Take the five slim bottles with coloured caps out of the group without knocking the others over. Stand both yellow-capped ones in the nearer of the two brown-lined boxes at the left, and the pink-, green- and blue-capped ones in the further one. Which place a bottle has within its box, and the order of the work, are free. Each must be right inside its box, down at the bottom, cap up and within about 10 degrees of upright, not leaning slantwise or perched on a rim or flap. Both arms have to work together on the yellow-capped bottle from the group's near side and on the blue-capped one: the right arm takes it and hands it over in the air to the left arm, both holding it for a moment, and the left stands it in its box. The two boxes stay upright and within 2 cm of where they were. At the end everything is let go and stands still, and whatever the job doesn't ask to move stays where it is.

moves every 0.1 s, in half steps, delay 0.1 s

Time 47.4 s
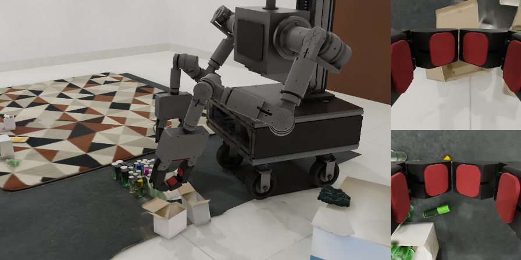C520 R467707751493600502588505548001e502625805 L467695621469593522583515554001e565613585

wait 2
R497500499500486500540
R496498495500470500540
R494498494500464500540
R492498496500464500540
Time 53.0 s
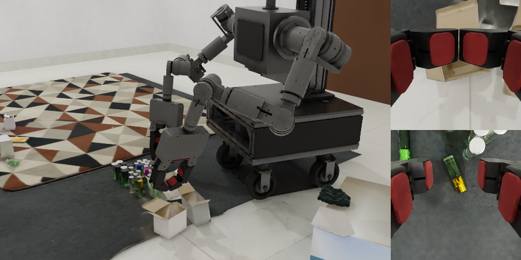C520 R458716742491599488422501563087e486612822 L467695621469593522583515554001e565613585

R502524499500498500481e496494501
R500528500e494494500
R502530499500500500509
R497528499500500500490
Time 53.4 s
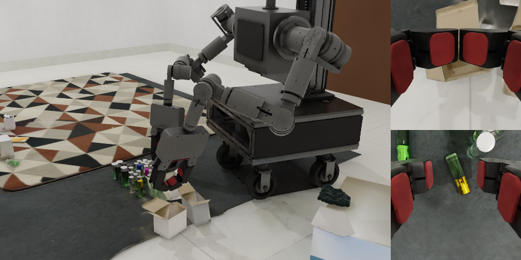C520 R458721741492599488421501562059e486612821 L467695621469593522583515554001e565613585

R499522498500500500518
R502524499500500500492
R502528499500500500507
R502518499500500500508e494494500
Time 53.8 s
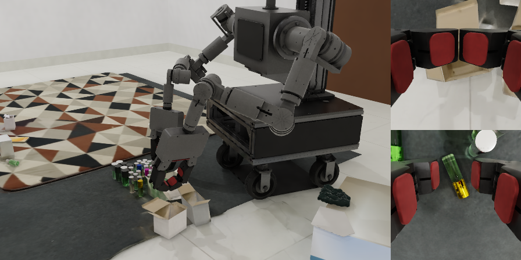C520 R458726742491599488422501562062e487613821 L467695621469593522583515554001e565613585

R500516500500500500495e491490499
R500518500500500500517
R500516500500498500488
R498512501
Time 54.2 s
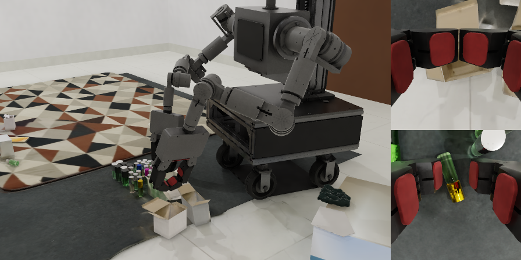C520 R458730741491599488422501562045e486612821 L467695621469593522583515554001e565613585

R500512500500500500468
R502514499500500500460
R500514500500500500493
R501514497e492492496
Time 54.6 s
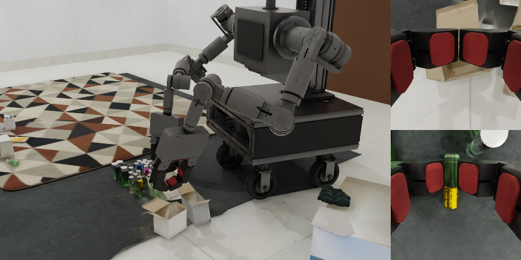C520 R458733742491599488422501562003e487613821 L467695621469593522583515554001e565613585

R499510498e489488497
R503504497
R498490501
R500480500
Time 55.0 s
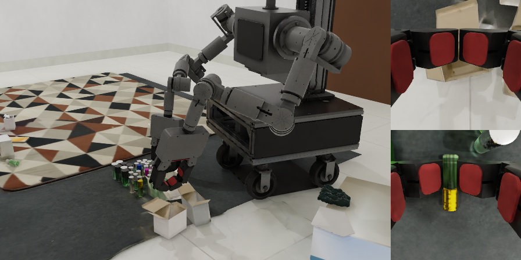C520 R458734742492599488421501562002e486612820 L467695621469593522583515554001e565613585

R500466500
R500456500
R500442500
R501432502
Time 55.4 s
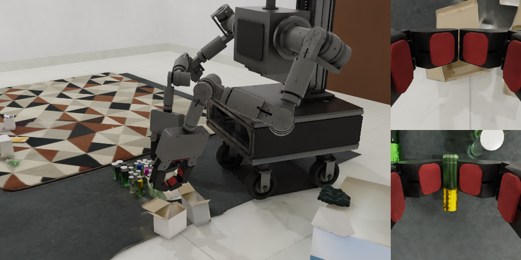C520 R458727742492599488421501561002e484609821 L467695621469593522583515554001e565613585

R499428503
R499428503
R500458500
R500488500
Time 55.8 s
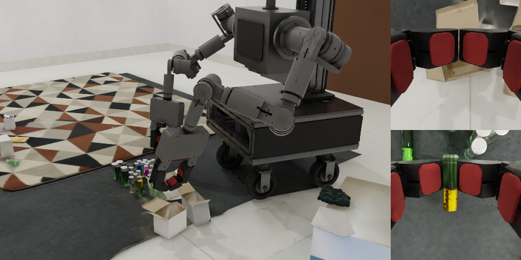C520 R458713741491599488421501561002e480605823 L467695621469593522583515554001e565613585

hold
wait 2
R503494491494508495498
R507488481489518493498
R506486477489520493498
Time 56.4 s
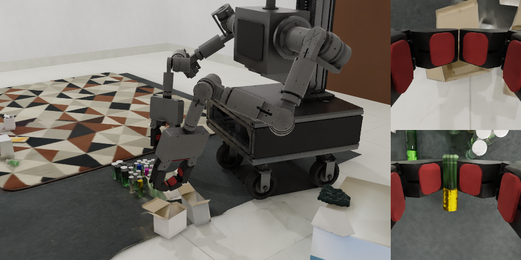C520 R459711741493599486424504565002e480605823 L467695621469593522583515554001e565613585

R506486479489520491498
R507486477489520491498
R506488479489518493498
R506490477489520491498
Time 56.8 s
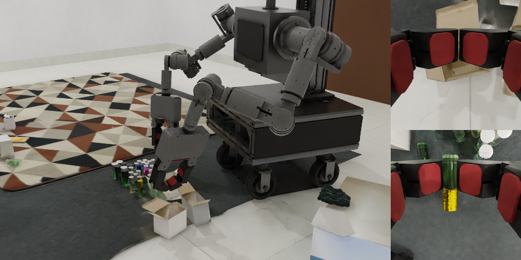C520 R460708736496598479434513574002e481606826 L467695621469593522583515554001e565613585

R507490475488522489498
R507492477491518490498
R506494479491518490498e514516504
R507492477488522489498e517518507
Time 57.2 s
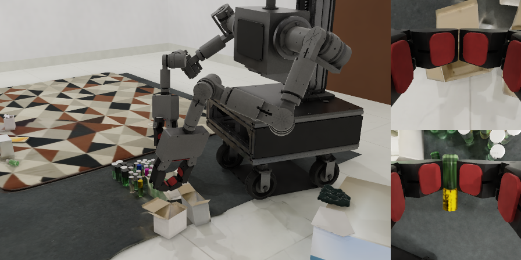C520 R461706731500596472447524581002e483607828 L467695621469593522583515554001e565613585

R507494481490518488498
R506494479490518488498
R507492475490520486498
R506494479493518490498
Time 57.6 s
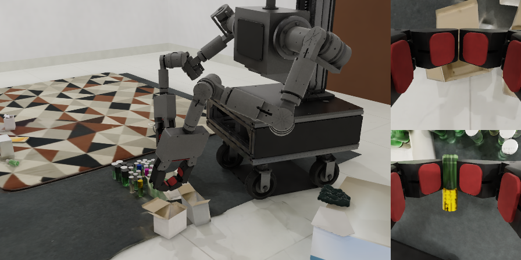C520 R462705727503593465461534586002e485610829 L467695621469593522583515554001e565613585

R506494479492518488498
R507492475490520486498
R506492477490516488498
R508494479492516488498
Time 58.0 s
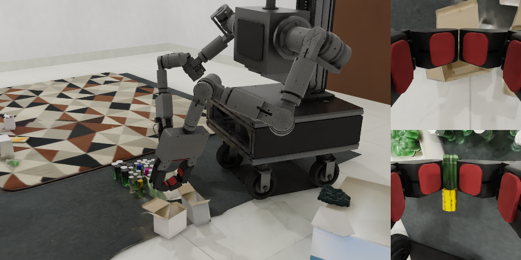C520 R464703722506591458476542587002e487612830 L467695621469593522583515554001e565613585

R507492477491520484498
R506494479491518486498
R507494477491516486498
R509492474491518484498
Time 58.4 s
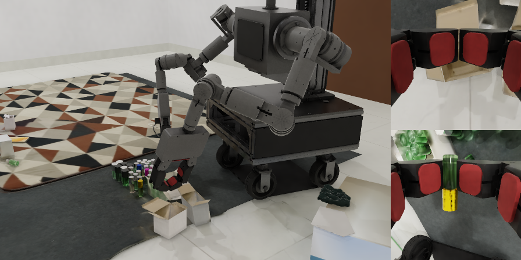C520 R465702718510587452492549587002e488613831 L467695621469593522583515554001e565613585

R506492479493516485498
R506494479493516485498
R507492475491518484498e516516497
R508492479491516486498
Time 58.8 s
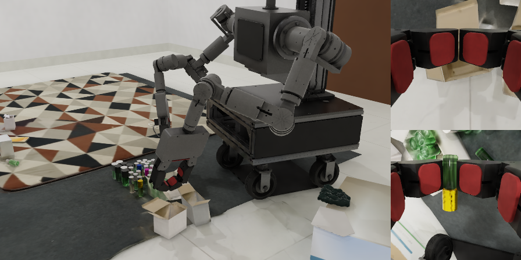C520 R466700714513583446508554584002e490615831 L467695621469593522583515554001e565613586

R507494483494514487498 L502490506503494497540
R505496482496512487498 L505480515506488494540
R505494482496512487498 L505476517506484494540
R505494484495512489498 L503480516505486494540
